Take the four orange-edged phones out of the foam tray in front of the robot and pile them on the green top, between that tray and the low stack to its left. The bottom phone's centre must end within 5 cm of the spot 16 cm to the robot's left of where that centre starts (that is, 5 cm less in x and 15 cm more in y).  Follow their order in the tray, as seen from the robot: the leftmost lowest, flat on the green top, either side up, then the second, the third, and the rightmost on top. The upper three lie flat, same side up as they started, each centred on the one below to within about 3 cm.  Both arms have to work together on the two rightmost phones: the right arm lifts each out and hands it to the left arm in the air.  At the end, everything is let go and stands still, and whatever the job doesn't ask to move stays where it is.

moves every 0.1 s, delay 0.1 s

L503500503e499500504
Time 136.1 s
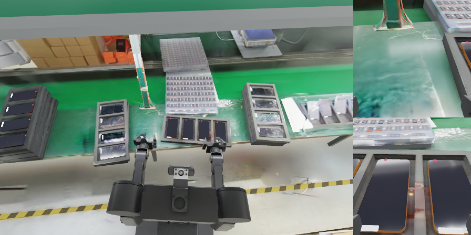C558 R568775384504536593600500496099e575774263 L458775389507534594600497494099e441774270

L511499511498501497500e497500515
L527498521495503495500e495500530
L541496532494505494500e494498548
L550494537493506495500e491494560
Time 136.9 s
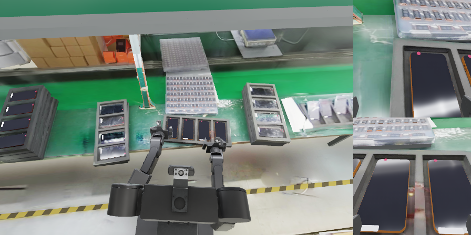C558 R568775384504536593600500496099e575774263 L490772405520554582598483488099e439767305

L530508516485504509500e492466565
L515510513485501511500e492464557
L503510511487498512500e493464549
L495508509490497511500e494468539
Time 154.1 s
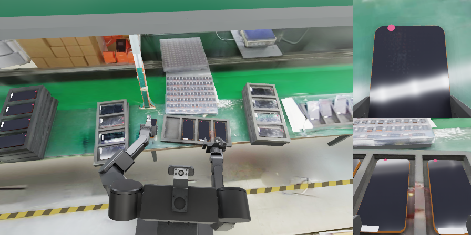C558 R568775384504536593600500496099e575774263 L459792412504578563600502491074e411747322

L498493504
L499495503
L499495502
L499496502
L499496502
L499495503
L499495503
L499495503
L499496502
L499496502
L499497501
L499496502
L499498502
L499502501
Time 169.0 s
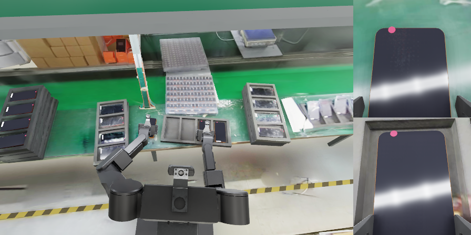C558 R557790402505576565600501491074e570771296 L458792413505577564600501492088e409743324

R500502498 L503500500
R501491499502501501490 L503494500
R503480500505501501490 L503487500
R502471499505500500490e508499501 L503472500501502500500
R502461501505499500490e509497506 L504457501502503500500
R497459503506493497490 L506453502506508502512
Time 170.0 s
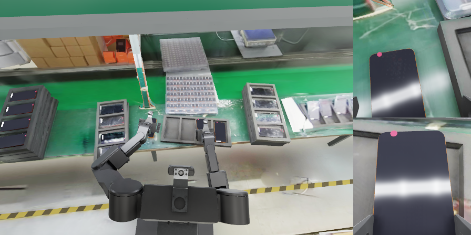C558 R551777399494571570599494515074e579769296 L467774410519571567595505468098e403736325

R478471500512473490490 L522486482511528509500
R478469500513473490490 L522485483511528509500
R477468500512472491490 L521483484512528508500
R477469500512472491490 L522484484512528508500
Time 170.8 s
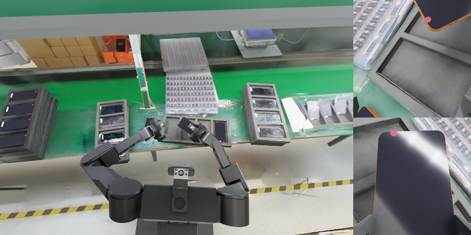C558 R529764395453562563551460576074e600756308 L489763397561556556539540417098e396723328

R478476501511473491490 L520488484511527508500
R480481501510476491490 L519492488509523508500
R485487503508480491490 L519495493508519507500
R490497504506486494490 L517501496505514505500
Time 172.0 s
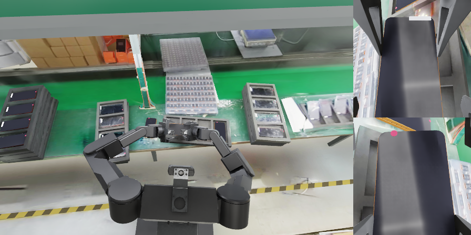C558 R518764394437562547506444583074e604745321 L503759390575556536497557418098e400717337

R501497502 L500502501
R501497502 L500502501
R501497502
R501497502
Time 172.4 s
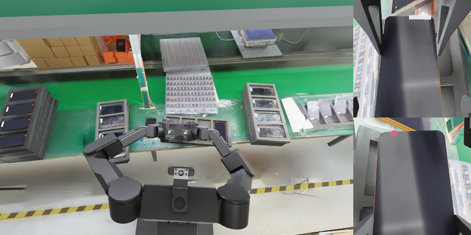C558 R518764394437562547506444583074e604745321 L503759390575556536497557418098e400717337

R501498502
R500498501
hold
R500498501
R500498501
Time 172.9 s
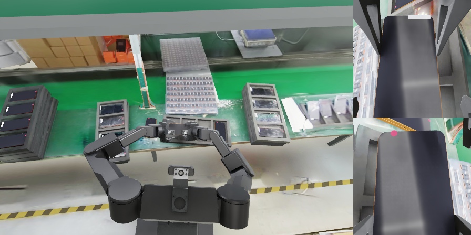C558 R518764394437562547506444582074e604745321 L503759391574556536497557418098e401717338

R500498501
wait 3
L503502501
L506504503499501499500
L513507506
L516511510
L517511509
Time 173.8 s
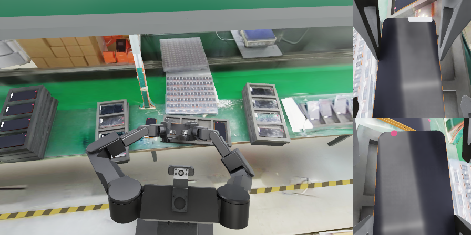C558 R518764394437562547506444582074e604745321 L507762393575556535496557418098e404718340

L514510507499500499500
L506506505
L500504503
L498502501
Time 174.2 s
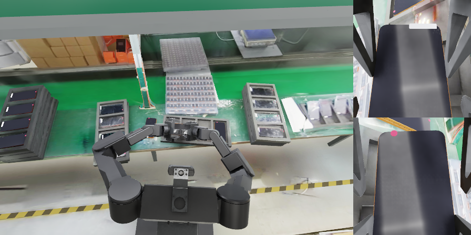C558 R518764394437562547506444582074e604745321 L511764394576555534496556417098e409720342

L499502500
L499501500
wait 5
L499501499500500500460
L499502499499500500460
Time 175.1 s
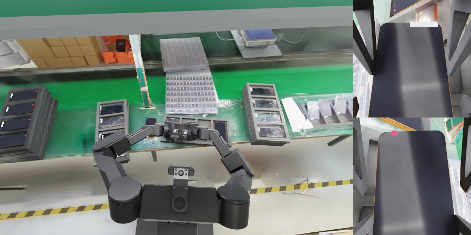C558 R518764394437562547506444582074e604745321 L511764394576555534496556418085e409720342

L499502499499500500460
L499502499500500500460
R500500499500499500523 L499501500500500500460
R500500499500499500523 L499501499500500501460
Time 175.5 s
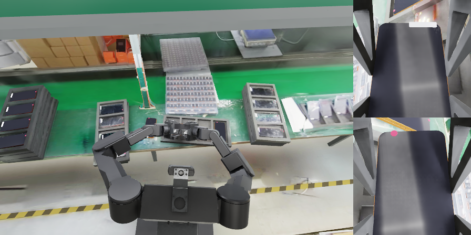C558 R518764394437562547507444582075e604745321 L511764394576555534496556417074e409720342

R500500500500500500520
hold
L500497500
L500498500
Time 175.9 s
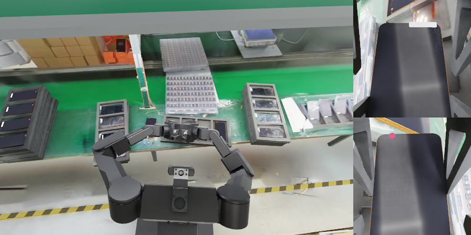C558 R518763394437562547506443582094e604744321 L511765394576556534496556417074e409720342

L500498500
R503496497
R505492494
R510484489499502501500 L498499500500499499490
R517480489499505502500 L497500500499497499490
R524490493498511505500 L491503501497491497490
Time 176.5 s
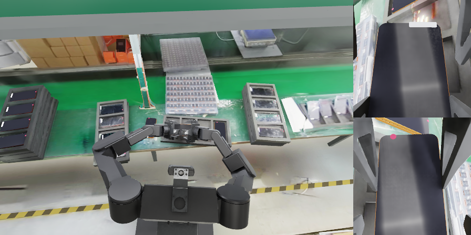C558 R521758391439562549509444582094e606745318 L511765395575556535497556417074e408721341

R528503498495516506500 L487503500495487495490
R534514501491522508500 L479505497493481493490
R539514505491526509500 L471504499492476492490
R543516506490527509488 L468504499491474491490
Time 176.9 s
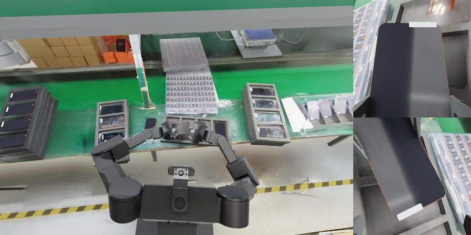C558 R535760393450561561540453579094e609749308 L504768397567555550525547416074e406726336

R544517506490527510488 L471504498491474490490
R543516507491528510493 L472503498492474490490
R541517506491528510500 L472502497492473490490
R538517505491528511500 L471502498492473490490
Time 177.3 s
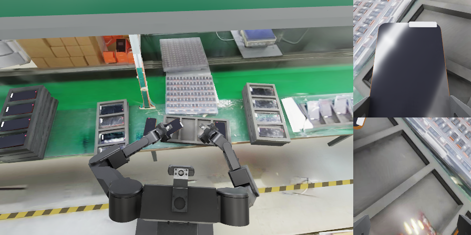C558 R556767395471564571574468559082e608755297 L491772399548556567563532429074e402735326

R534517506490528512500 L473502498492474490490
R531518506490527513500 L476502499492474490490
R534520507491527512500 L478501499492474489490
R535523506490527511500 L485502498492476488490
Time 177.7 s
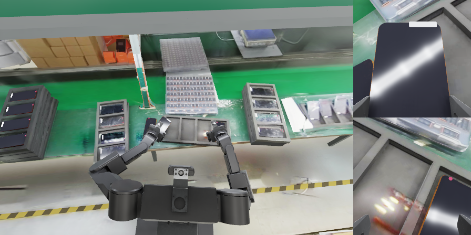C558 R572770398490568572595485527082e603760293 L476775400523562575590516459074e403741320

R533525505490526511500 L484503499493476489490
R524526505492521509500 L484506500494480491490
R518526505494516507500 L486509501496485493490
R508525503496509506500 L487513501497490496490
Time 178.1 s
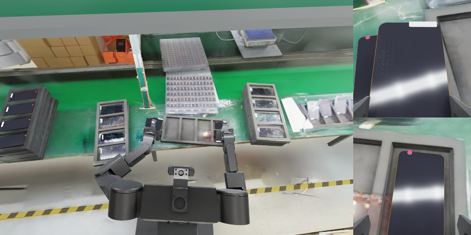C558 R585779399504575566600497498082e598763292 L469777400508567574599503486074e407747317

R502521502497505504500 L490515500497494497490
R497515501498502503500 L494510500498497498490
R494511500 L498505501
R493507500
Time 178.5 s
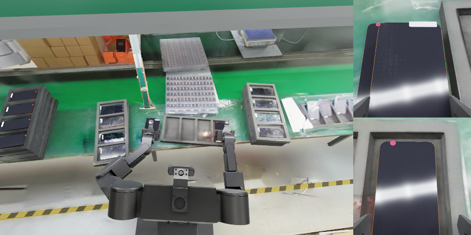C558 R588783399505576565600498494082e596764292 L465781400506569573600502491074e408749315

R494505501
R493505501
R493505500
R493505500
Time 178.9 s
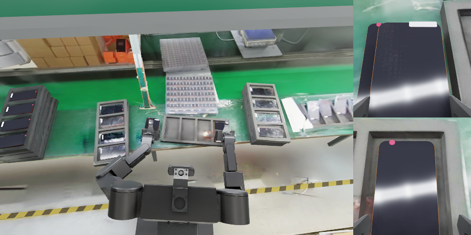C558 R588784399505576565600498493082e596764292 L466781401506568573600501491074e408749315

R494504500
R493504500
R493504501
R493504501
R493504500
R493505500
R493504500
R493504500
R493504500
R492504500
R492504500
R493504499
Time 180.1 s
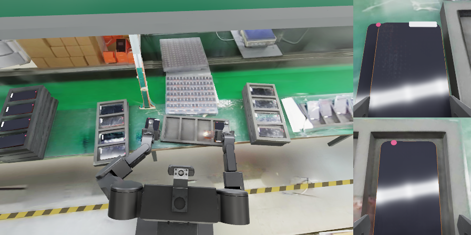C558 R586784399505576565600500494082e596764292 L466781401506569573600501491074e408749315

R496504499
R496504499
R496504499
R496504499
R496504499
R497504499
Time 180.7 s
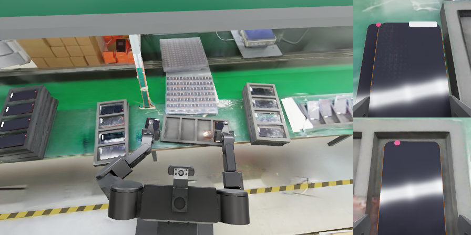C558 R586784400504576565600500494082e595765293 L466781401506569573600501491074e408749315

R499503499
R500502498
R500502499
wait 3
R500504499 L496502502
R500507499 L491504504
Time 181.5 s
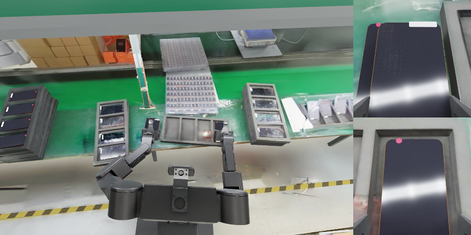C558 R585785400504576565600500493082e594765292 L466782401507568573600500491074e408749315

R500512499 L482509508
R500514499 L474513511501499501490
R500512499 L476516508
R500509498 L478517504499498503490
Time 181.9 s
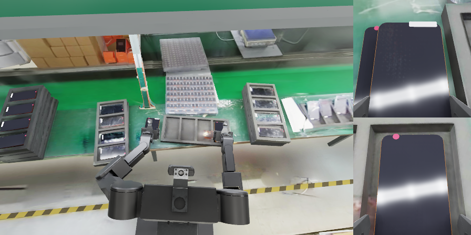C558 R586789399504576565600501493082e594765292 L463785405509567574599498490074e408749314

R499504499 L485513501499499503490
R498502499 L488508500
L491504500
L493502499
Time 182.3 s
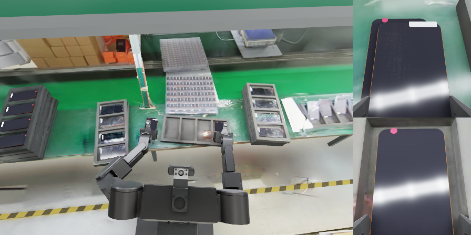C558 R586790399504576564600501493082e594765291 L461789405508568573600499491074e408750314

L493500500
L494499500
L494500500
L494500500
L494500500
L494500500
L494500500
L494500500
L494499500
L496500500
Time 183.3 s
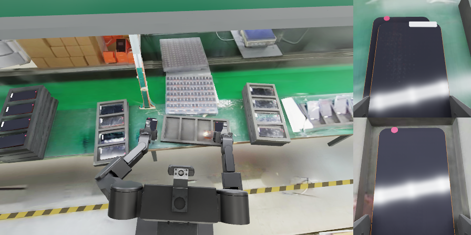C558 R586790399504576564600501493082e594765291 L460790405507568573600500491074e407749314

hold
hold
hold
R501501500500501500495
R500502501500501500495
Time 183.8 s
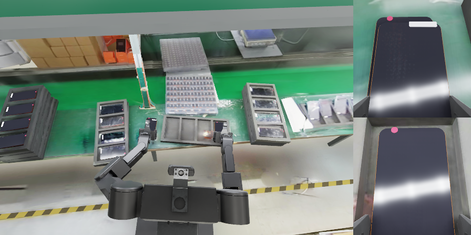C558 R586790399505576565600500493081e594766291 L459790405507568573600500491074e407749313

R499502500
R499503500
R500502500500500500460 L500500499500500500516
R500501500500500500460 L499500499500500500516
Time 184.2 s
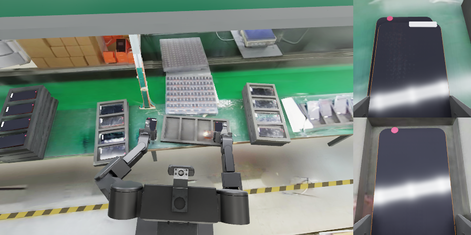C558 R586790399504576565600500493074e593766291 L459790405507568573600500491074e407749313

R501501499500500500460 L500499500500500500515
R501501499500500500460
R501501499499501500460
hold
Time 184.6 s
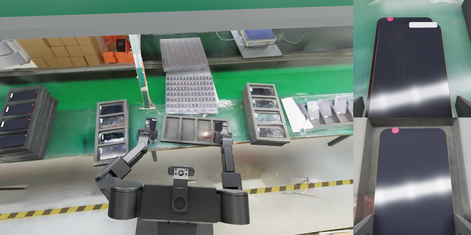C558 R586790399505576565600500493074e593766291 L459789405507568573600500491088e407749313

hold
R505490501503500499490 L500493500
R510479502505501498490 L500486500
R510471500505500498490 L501472500
R507461502505499499490 L504456501502502500500
R500456504507495497490 L512453503506508501512
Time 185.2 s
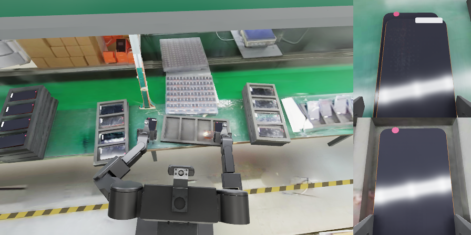C558 R585786398504576565600500493074e594766291 L458784404505571571600501492088e404747314

R495458504508491495490 L516461501507513502512
R481464502509483493490 L521477494507519505507
R469471501509476492490 L526484491508524507500
R461475499509473490490 L528485490509526508500
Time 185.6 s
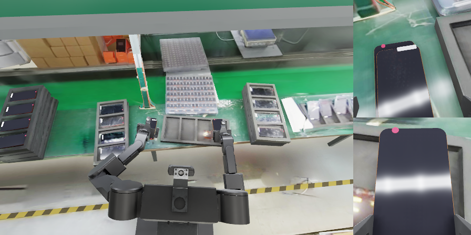C558 R577776398495570571599493515074e598764291 L465773402520564574594508468099e399741316

R461475498510472489490 L529484491510527509500
R460473498511471490490 L530483491510528509500
R460470500511471490490 L529484490510528509500
R460469501511471490490 L528484490510528509500
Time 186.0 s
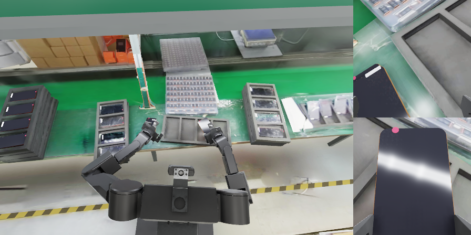C558 R558772396474565571583476551074e604759294 L477768398543557570572525436099e395733318

R459470501511471490490 L528485490510528509500
R460472500511472490490 L527485492510527509500
R460474499511472490490 L526487492509527509500
R461476499510472490490 L525488494509527510500
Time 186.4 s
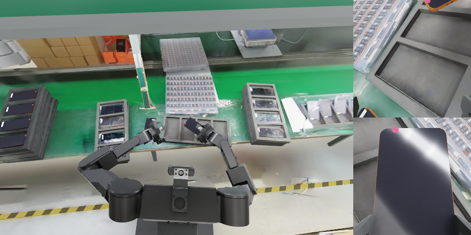C558 R538764395453561563551460576074e607752305 L490762392565553555536543417099e394725324

R463477501510472489490 L523490496509526510500
R469483503509476490490 L524493500508521508500
R471488503508479492490 L526497501506517506500
R480499502505485494490 L528502501503513503500
